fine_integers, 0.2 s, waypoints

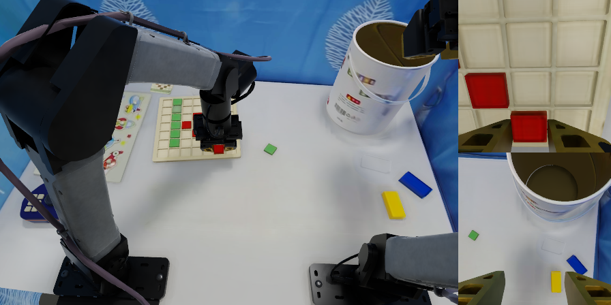R 274 -270 301, 45 1 -90, 0 -100 -1, 44. L 290 53 21, 7 2 -100, 9 -100 -1, 23. Camera -81 6 554, 55 3 -83, 4 -100 -1
27362,-26988,30104,-30447,30,-7158,4373,28974,5308,2083,-31190,-1375,-1127,2290

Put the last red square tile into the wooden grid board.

27389,-26973,30047,-30496,142,-7149,4487,29044,4772,2461,-31250,-1363,-1115,3545
